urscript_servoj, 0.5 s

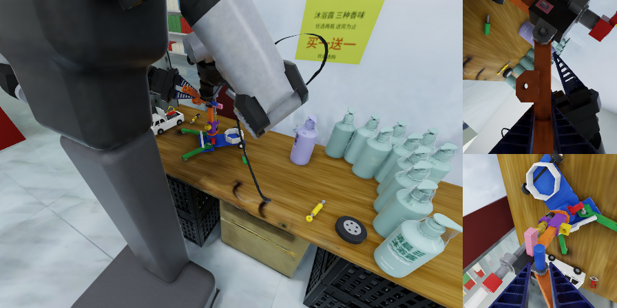R joints -23 -34 40 -131 -18 82 61, 348 -55 245, 49 23 -84, -87 9 -49, 26. L joints 3 23 -13 -111 88 58 39, 293 -11 282, 29 -91 -30, 63 -5 77, 22. Camera -279 -440 585, 69 33 -64, 44 -90 1
servoj([-0.3957, -0.5923, 0.6968, -2.2831, -0.3165, 1.4318, 1.0702]) # right
rq_move(192) # right
servoj([0.0442, 0.3958, -0.2237, -1.9305, 1.5296, 1.0146, 0.6890]) # left
rq_move(201) # left

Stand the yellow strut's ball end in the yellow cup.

servoj([-0.0696, -0.7133, 0.5075, -2.4861, -0.2825, 1.4051, 1.2214]) # right
rq_move(193) # right
rq_move(209) # left
